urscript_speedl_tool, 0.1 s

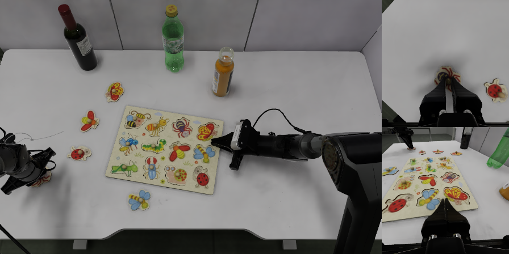R 81 830 352, -85 46 25, 28 0 96, 0. L -404 829 256, -16 98 13, 67 1 74, 11. Camera 847, 1 90 43, 100 -1 0

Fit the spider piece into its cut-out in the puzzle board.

speedl(in_tool([0.000, 0.000, 0.000, 0.00, 0.00, 0.00]), a=5) # right
rq_move(255) # right
speedl(in_tool([0.010, 0.056, -0.142, -0.08, 0.02, 0.30]), a=5) # left
rq_move(255) # left
